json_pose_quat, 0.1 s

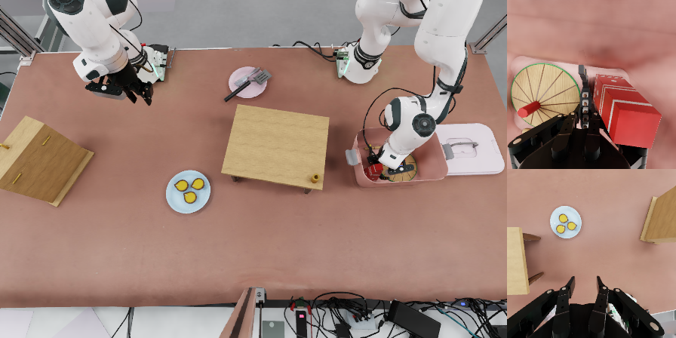R 365 -353 338, 0 0 -100, -18 -98 0, 49. L 479 532 24, -2 2 -100, 18 -98 -3, 24. Camera 869 35 1046, -34 -2 -94, 0 100 -2
{"right": {"position": [0.365, -0.353, 0.338], "rotation": [0.001, 0.996, -0.092, 0.001], "gripper": 0.049}, "left": {"position": [0.479, 0.532, 0.024], "rotation": [0.013, -0.996, -0.091, 0.011], "gripper": 0.024}}

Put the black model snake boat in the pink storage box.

{"right": {"position": [0.366, -0.353, 0.338], "gripper": 0.048}, "left": {"position": [0.479, 0.536, 0.024], "rotation": [0.001, -0.995, -0.096, 0.002], "gripper": 0.000}}
